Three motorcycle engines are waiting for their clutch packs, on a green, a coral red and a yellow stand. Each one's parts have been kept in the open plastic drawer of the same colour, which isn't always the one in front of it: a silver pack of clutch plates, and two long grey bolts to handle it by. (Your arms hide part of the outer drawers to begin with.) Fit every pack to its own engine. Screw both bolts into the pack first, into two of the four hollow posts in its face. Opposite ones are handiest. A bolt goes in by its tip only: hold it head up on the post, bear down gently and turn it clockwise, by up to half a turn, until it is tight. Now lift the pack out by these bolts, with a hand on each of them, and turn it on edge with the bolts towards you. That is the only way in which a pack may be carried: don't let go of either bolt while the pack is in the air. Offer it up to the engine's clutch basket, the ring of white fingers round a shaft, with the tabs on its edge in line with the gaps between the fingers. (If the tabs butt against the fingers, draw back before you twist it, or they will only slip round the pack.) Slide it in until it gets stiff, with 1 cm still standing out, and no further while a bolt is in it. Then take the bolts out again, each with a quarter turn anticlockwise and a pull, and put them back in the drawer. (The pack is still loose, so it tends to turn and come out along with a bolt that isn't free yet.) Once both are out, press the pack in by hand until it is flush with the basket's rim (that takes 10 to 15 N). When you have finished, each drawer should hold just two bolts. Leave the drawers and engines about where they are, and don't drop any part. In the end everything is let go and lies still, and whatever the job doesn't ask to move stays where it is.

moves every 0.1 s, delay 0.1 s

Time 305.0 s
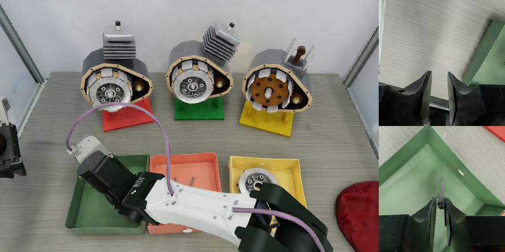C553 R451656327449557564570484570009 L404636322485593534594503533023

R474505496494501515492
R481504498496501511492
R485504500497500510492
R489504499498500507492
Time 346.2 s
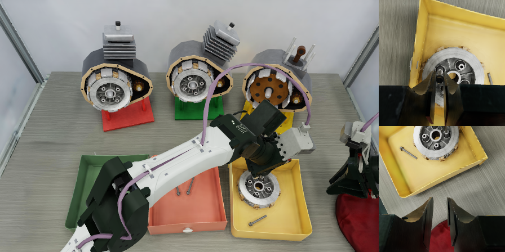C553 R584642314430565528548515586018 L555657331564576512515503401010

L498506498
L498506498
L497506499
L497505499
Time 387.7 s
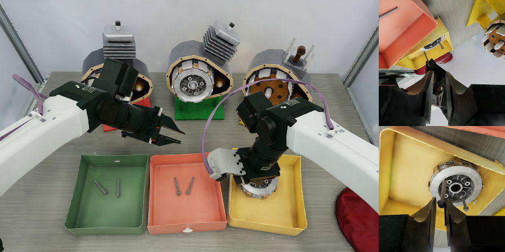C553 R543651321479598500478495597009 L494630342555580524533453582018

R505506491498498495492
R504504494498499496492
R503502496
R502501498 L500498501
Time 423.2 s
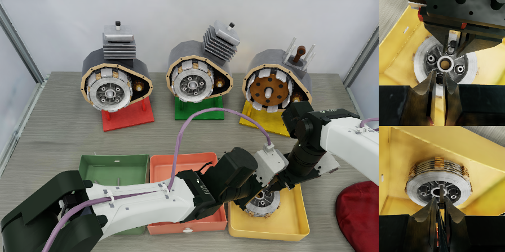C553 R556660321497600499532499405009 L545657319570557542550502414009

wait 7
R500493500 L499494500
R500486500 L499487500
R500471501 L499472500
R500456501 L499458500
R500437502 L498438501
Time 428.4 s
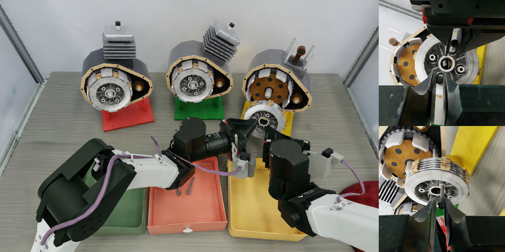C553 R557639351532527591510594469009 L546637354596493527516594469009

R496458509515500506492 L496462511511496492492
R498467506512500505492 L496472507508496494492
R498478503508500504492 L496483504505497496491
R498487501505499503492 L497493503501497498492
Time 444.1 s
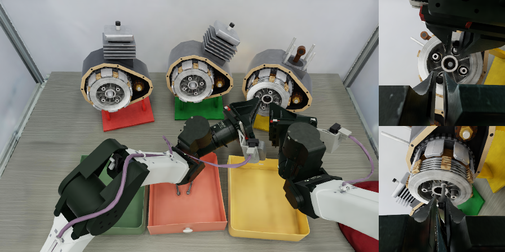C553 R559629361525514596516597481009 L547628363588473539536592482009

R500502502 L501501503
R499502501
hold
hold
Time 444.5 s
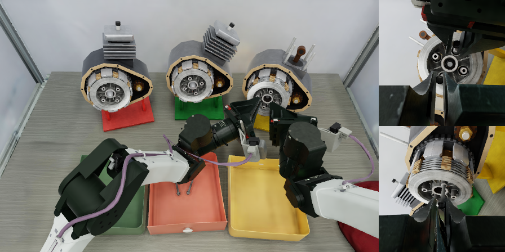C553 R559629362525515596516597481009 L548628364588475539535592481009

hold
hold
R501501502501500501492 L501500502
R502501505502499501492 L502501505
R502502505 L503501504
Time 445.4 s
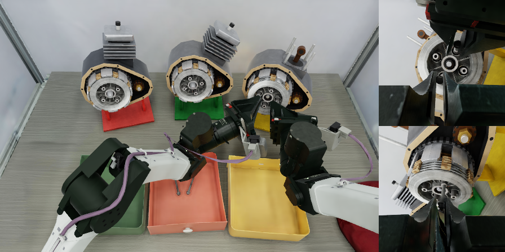C553 R560630364524513596515597483009 L549629366589475539534592481009

R501500506 L502501505
R500500503 L501500503
hold
hold
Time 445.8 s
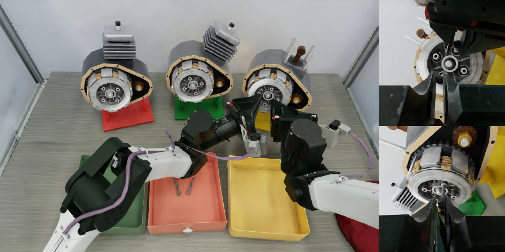C553 R561631365524513596515597483009 L549629367589475539534592481009

hold
R500500500 L501499499500500500523
R501500500 L503499498500500500523
R499502499 L503500498500500500521
R498504498 L506506493498502501500
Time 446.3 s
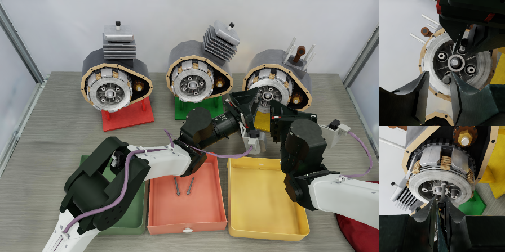C553 R561631365523513596515597483009 L548627369588473540535592484031

R499504498 L505507490498502501500
R500503498 L502507488498502501500
R501503497497499493492 L499507484497502501500
R500502495495497485492 L496508481497502501500
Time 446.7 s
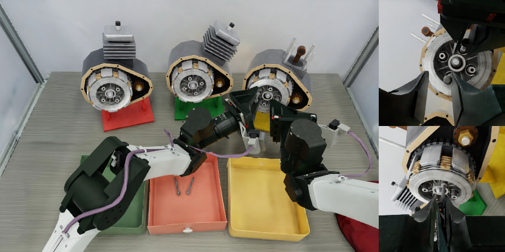C553 R560631365523513596516597483009 L548628369588473540535592484031

R500502496493496479492 L486506478497502501500
R501502496491496474492 L480499474497502500500
R500503496489495474492 L473489478498501500500
R499504496489495474492 L468482485499500499500
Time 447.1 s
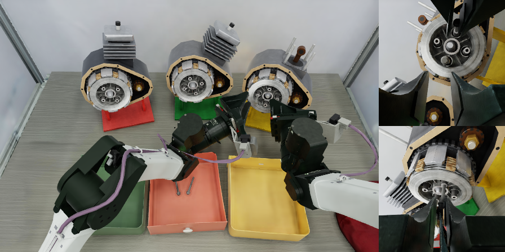C553 R560630366523512597533592481009 L539631368586475544535593484031

R499505495489495477492 L470483490499500499500
R499506495489495478492 L469489493498500500500
R499507495489496478492 L471496492497500501500
R500508495488496478492 L474499491496501502500
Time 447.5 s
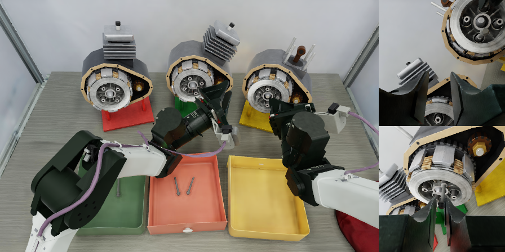C553 R560629366521513597547585478009 L527624372582472550538592490031

R500509495490497483492 L487501487496503502500
R500510494490497484492 L491500486496504501500
R500511494490498485492 L495501484496505501500
R500511494490498485492 L495505484495505502500
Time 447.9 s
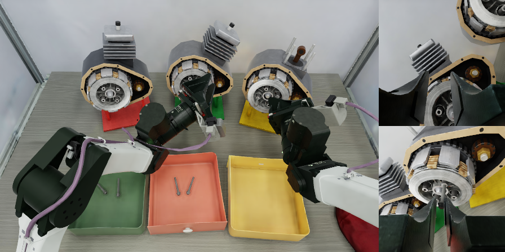C553 R560628366520514597559577476009 L517621375578471555539592493031

R501511494490498486492 L495505485495505502500
R501512493490498487492 L498504485495506502500
R501512493491499488492 L503505483495507502500
R501513493491499489492 L506507481495507502500
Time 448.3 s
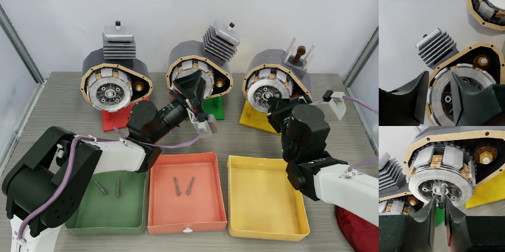C553 R560628366520515597565572476009 L511619377576470558539592495031

R501513493491499490492 L507508481495508502500
R501513493491499491492 L510510481494508502500
R501513493489498485492 L512509481495508502500
R501513493487497479492 L514509480495508502500
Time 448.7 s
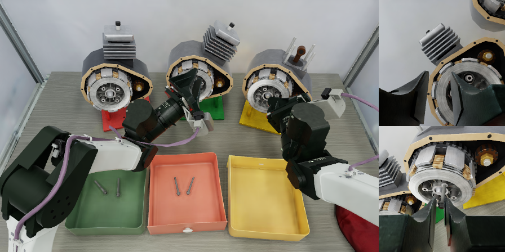C553 R559627367520515597568569476009 L509619378576471558539592496031

R500513493485496473492 L516510479494509502500
R500514492484495469492 L516510479494509502500
R500515491484495468492 L516510479494509502500
R501516490483495467492 L515509482495508501500
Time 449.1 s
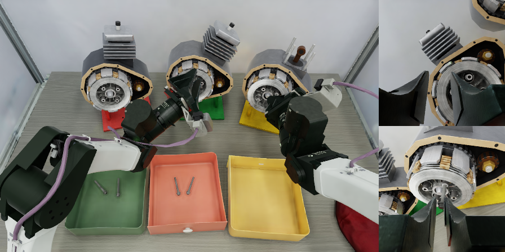C553 R559626367519518597582552475009 L509619376577472557538592495031

R502517489483496467492 L513509488495506501500
R502518488483496466492 L512509492496505501500
R503519488483497466492 L508509495496503501500
R504520488482497466492 L503505498
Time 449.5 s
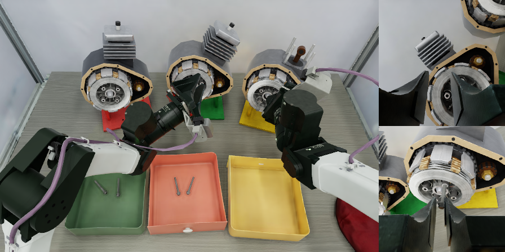C553 R557625367518520596593528477009 L512620373580474554537592490031

R505520488482497466492 L500503501
R506521489482498465492
R507522489484499472492 L499498501
R509523489486501479492 L499497501
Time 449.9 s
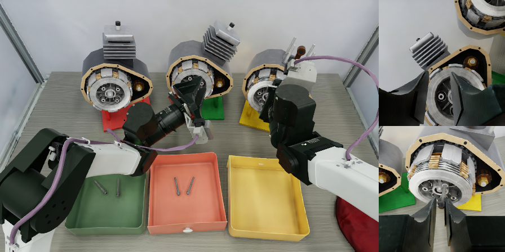C553 R556625367518522596598504480009 L512622373581476554536592488031

R510523489488502485492 L499497501
R510523489488503488492 L499497501
R511523489488504490492 L499497501
R510523489489504490492 L499497501
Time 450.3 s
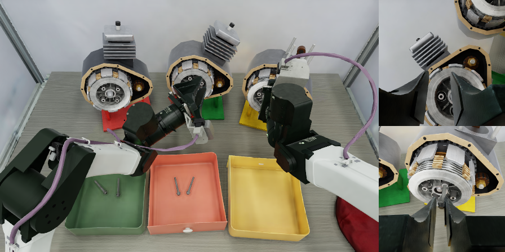C553 R555625367518522596598499482009 L512622373581476554536592488031

R510523489489504491492 L499497501
R510523490490504492492 L499498501
R511523491490504494492 L499498501
R511523491490503495492 L499498501
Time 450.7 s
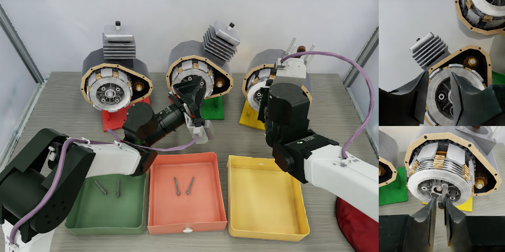C553 R555625366519523595598495481009 L512622373581475554536592488031

R510522491491503496492 L499498501
R507521491491502496492 L499498501
R505520492492501497492
R504520493492500497492
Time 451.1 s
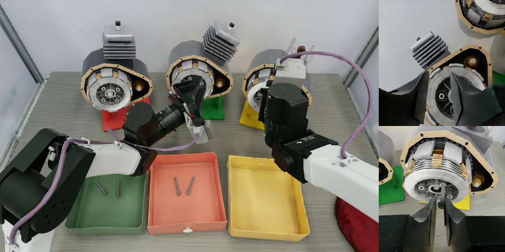C553 R556625366522524595598493479009 L512621373580475554537592488031

R503519493492500498492
R503518494493500498492
R503517494494500498492
R502516495494500498492
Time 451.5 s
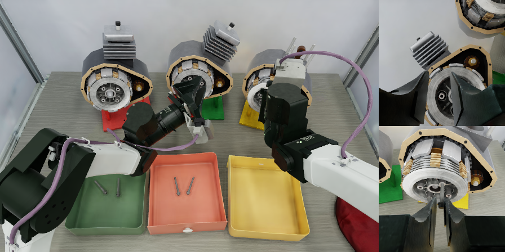C553 R556626366522524594597493479008 L512621373580475554537592488031

R502516495494500498492
R502516495494500499492
R502515495495499499492
R502515495495499499492
R501515496495499499492
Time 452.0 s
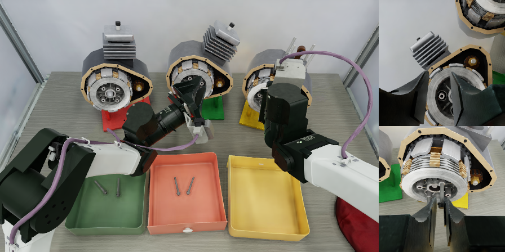C553 R557626365523525594597492479008 L512621373580475554537592488031

R501515496495499499493
R501515496495499499493
R501514496495499499493
R501514496495499499493
R501515496495499499493
R501514496495499499493
R501514496495499499493
R501514496495499499493
R500512498496499499493
R499511499496499499493
R498509500496499499493
R498507501496499499493
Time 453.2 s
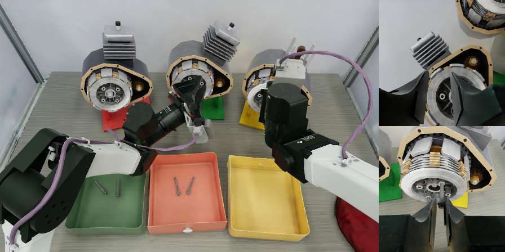C553 R557626365523526594597492479008 L512621373580475554537592488031

R497505502496499499493
R496503504497499500493
R495502505
R494500506
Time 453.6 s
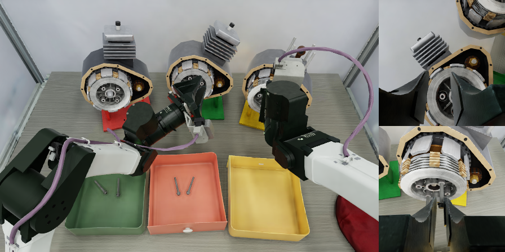C553 R557626365523528593597490479008 L512621373580475554537592488031

R493498507
R492497507
R492495508
R491494509
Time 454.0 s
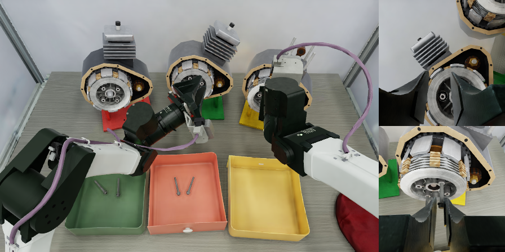C553 R557626366524530592597488479008 L512621373580475554537592488031

R490492510502499502493
R489490510503499502493
R489491510501497495493
R489491509499494488493
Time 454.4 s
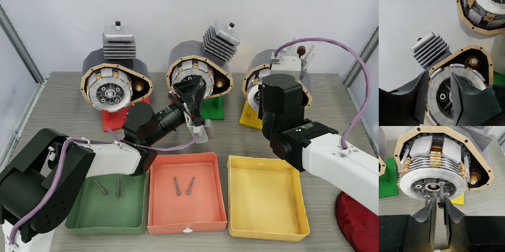C553 R557626366525532591597486478008 L512621373580475554537592488031

R489492508497493482493
R490493508496492478493
R490493508495491476493
R489493508495490476493
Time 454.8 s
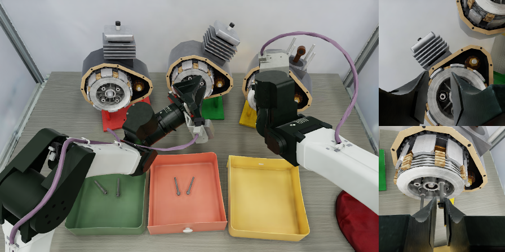C553 R557625367529534590593468482008 L512621373580475554537592488031

R489493508495490476493
R488494508495490476493
R488494508495490476493
R488495508494489476493
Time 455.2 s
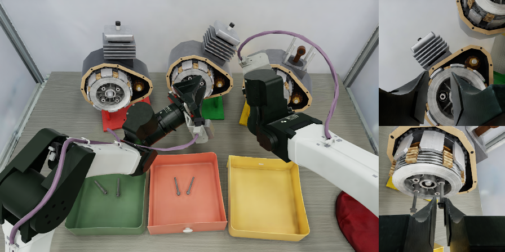C553 R557626367533534588580441493008 L512621373580475554537592488031

R487494507494489477493
R487494507494489477493
R486495507495489477493
R486495506495489477493
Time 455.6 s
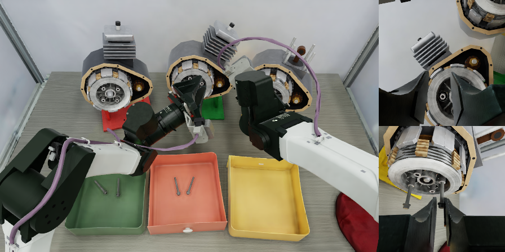C553 R557626366536534587563422505008 L512621373580475554537592488031

R486496506494489477493
R485496506494490476493
R485497506497491484493
R485497507499493492493
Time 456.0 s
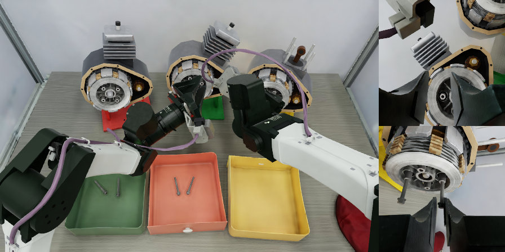C553 R557625366541533585540410516008 L512621373580475554537592488031

R486498509502494499493
R486499509503494503493
R486499509504495505493
R486499509504495506493
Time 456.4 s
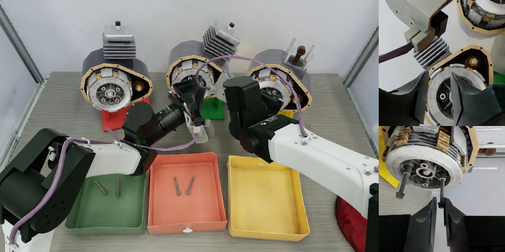C553 R557625365541533585534408519008 L512621373580475554537592488031

R486499509504495506493
R486499509504495506493
R487498508504496505493
R488498506503496505493
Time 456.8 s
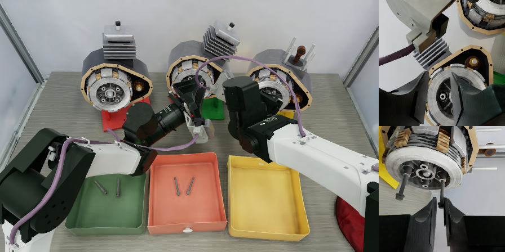C553 R557625366542532585535408518008 L512621373580475554537592488031

R488498506503495505493
R489497505502495505493
R489497505502495505493
R489497504502496504493
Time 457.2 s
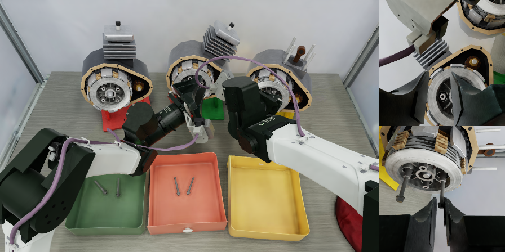C553 R557625366542531585535408517008 L512621373580475554537592488031

R490498504502496504493
R491497504501496504493
R491498503501496503493
R493498503501497503493
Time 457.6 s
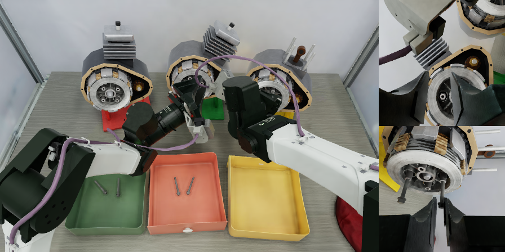C553 R556625367540531586536408517008 L512621373580475554537592488031

R493498502501497502493
R494498502501497502493
R495497501
R496497501
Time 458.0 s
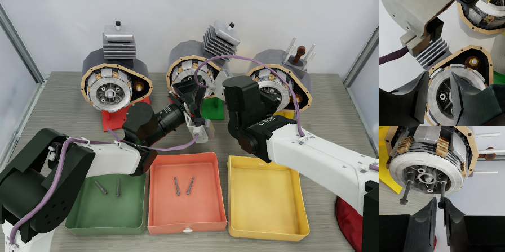C553 R555625367538532587538409517008 L512621373580475554537592488031

R498497500
R500498499
R501498498
R501498498
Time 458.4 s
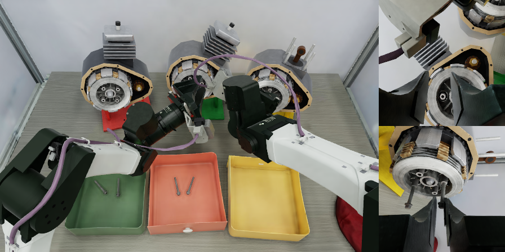C553 R555625368536532588538409517008 L512621373580475554537592488031

R501498498
R501498498
R502498498
R502498498
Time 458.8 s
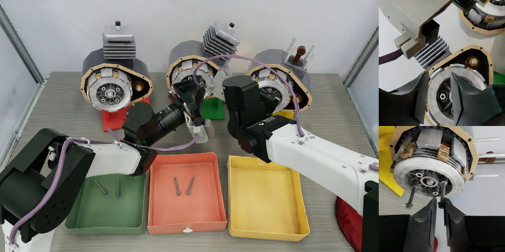C553 R554625368536532588538409517008 L512621373580475554537592488031

R503498498
R503498498
R503498498
R502499499500501499524 L487497494500499500500
R501500500500501499524 L474494487500497500500
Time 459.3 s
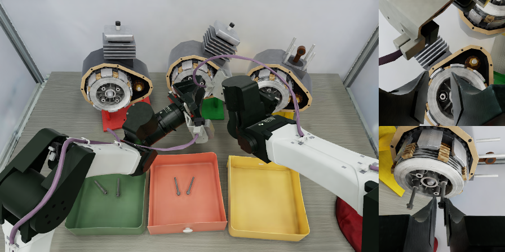C553 R553626368535532588539410518010 L512621373580475554537592488031

R502499499500502499522 L467493483500497500500
R518496499501508497500 L460491481500496500500
R529495500502512496500 L458493482500496500500
R532494500502513496500 L462500483499497501500
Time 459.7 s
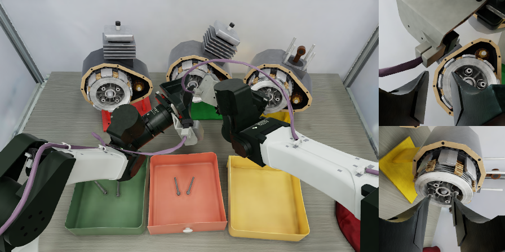C553 R545627368523536591539411525032 L501615368578473557538592491031

R532493498503514496500 L462502482498497501500
R531492496503514496500 L462502481498497501500
R528491494503513496500 L464504481497498501500
R526490490503513496500 L477505487
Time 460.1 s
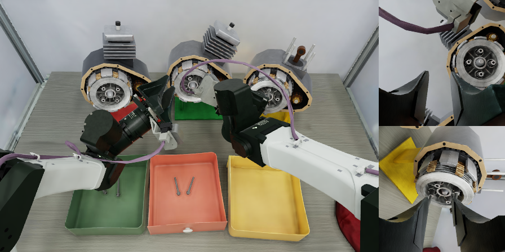C553 R545628368523536590539411525032 L489612363575473560538592494031

R526489486503513496500 L489509493
R524486480504514498500 L499516497496502500500
R522484475506515500500 L501521498494502501500
R521481477507515501500 L500521499494501501500
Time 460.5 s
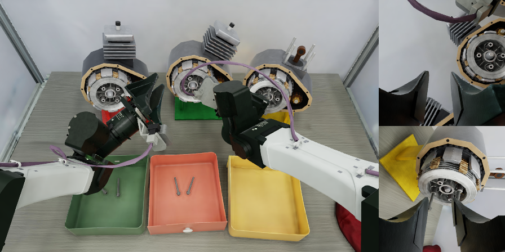C553 R545628366523537590539412526032 L486609361575471560539592497031

R523481483510516507500 L500522500494501501500
R525484489512518512500 L500520500494501501500
R528486493514520517500 L500515501496500500500
R529485496516522521500 L500512502497500500500
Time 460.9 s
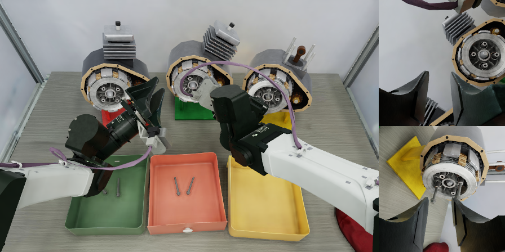C553 R543628362523536590549416522032 L486611360575473560538592494031

R528482499518522524500 L499509503
R529480500519522525500 L499504502
R528479500520522526500
R530479501520522526500 L500497500
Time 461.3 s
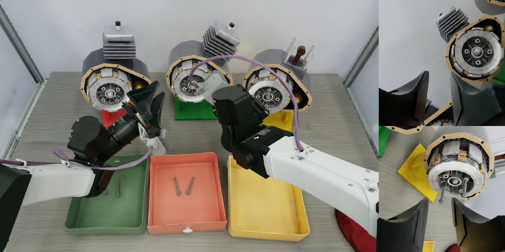C553 R542627362522533592568427510032 L486614361575475561538592491031

R530480501519522527500 L500498500
R530480502519521527500 L500498500
R531481504517519522500
R531483506514517516500
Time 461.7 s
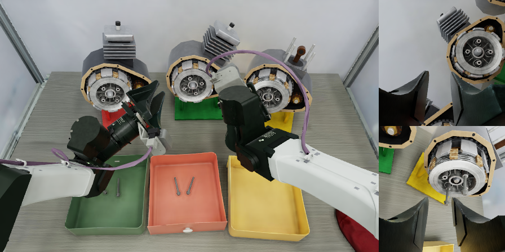C553 R543626362523529593582443498032 L486614361575474560538592492031

R530485508512516512500
R529486509510514509500
R528488507509513506500
R527489505507513504500
